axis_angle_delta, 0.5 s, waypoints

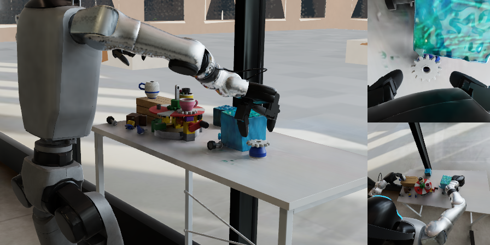R 386 -251 65, 1 1 -100, 100 -10 0, 71, tips -30 34 126, -31 116 119, -53 38 50. L 326 167 207, -6 -60 -80, 85 -45 27, 39, tips 23 58 122, 25 103 125, 50 39 48. Camera -589 -1060 372, 65 72 -22, 74 -67 1

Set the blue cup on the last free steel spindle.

right position: -0.3 -0.5 -0.2; rotation: -0.98 0.07 -0.21 1.4; gripper: 7.7; thumb: 0.0 0.0 0.0; index: 0.0 -0.1 0.0; middle: 0.0 0.0 0.0
left position: 0.0 0.0 0.0; gripper: 4.6; thumb: 0.0 0.1 0.0; index: 0.0 -0.1 0.0
